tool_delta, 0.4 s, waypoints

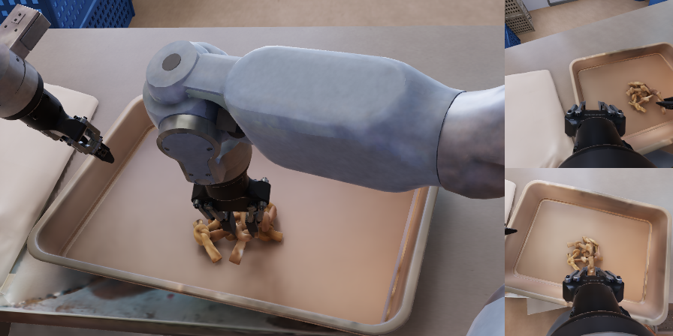R -80 647 564, 4 97 25, 99 0 -13, 21. L -285 606 694, 25 90 36, 82 0 -57, 37. Camera 705, -7 69 72, 99 11 0

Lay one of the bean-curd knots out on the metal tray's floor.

R466581456498501507497 L500500500500500500499
